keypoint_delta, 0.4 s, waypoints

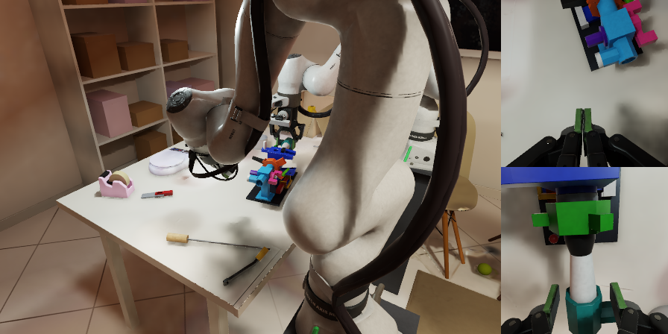R 139 537 1171, -2 100 -2, -93 -1 38, 57. L -78 487 856, 23 83 51, 79 14 -60, 0. Camera 642, 0 48 88, 100 1 0

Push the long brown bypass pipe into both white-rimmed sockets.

R502450501497500502505501499
